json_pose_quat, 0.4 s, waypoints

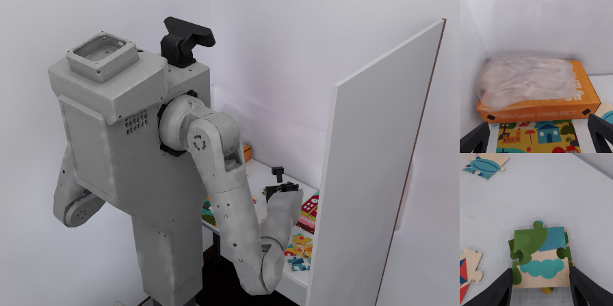R 477 -105 25, 46 64 -62, 79 -61 -5, 50. L 441 246 153, 93 0 -35, -1 -100 -2, 89. Camera -856 -979 1307, 64 52 -56, 64 -77 0
{"right": {"position": [0.477, -0.105, 0.025], "rotation": [0.213, -0.813, -0.385, -0.383], "gripper": 0.050}, "left": {"position": [0.441, 0.246, 0.153], "rotation": [0.006, -0.823, 0.011, -0.568], "gripper": 0.089}}

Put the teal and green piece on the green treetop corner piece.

{"right": {"position": [0.473, -0.107, 0.017], "rotation": [0.206, -0.823, -0.359, -0.389], "gripper": 0.038}, "left": {"position": [0.439, 0.246, 0.149]}}
